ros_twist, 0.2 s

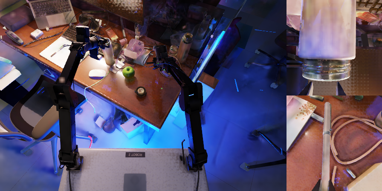R 611 -140 72, 70 6 -71, 11 -99 2, 8. L 650 195 214, 78 -38 -49, 43 90 0, 27. Camera -111 -26 872, 50 -2 -87, 0 -100 2

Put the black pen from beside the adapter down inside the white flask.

right_twist: {linear: {x: -0.109, y: 0.089, z: 0.154}, angular: {x: -0.27, y: -0.78, z: 0.74}}
right_gripper: {position: 0.000}
left_twist: {linear: {x: -0.115, y: -0.006, z: 0.129}, angular: {x: 0.46, y: -0.36, z: -0.28}}
left_gripper: {position: 0.028}
